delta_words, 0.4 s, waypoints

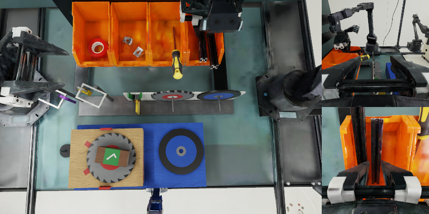R 133 503 306, 2 98 -20, -100 1 -2, 26. L -193 353 135, 100 -4 -2, -2 -3 -100, 61. Camera 682, 2 99 16, 100 -2 0

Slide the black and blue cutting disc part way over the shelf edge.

R left 8 up 65 near 16 tipaway 1 cw 5 close 1 L tipaway 0
